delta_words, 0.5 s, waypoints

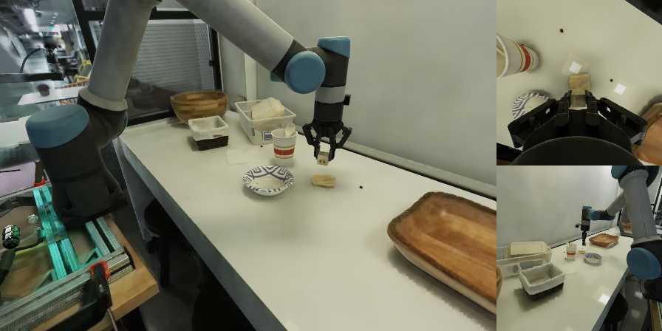R 206 319 672, 0 100 0, 90 -1 -44, 28. Camera 418, -2 46 89, 100 5 0

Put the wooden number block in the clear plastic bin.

R right 40 up 50 away 187 tipaway 2 ccw 12 close 28
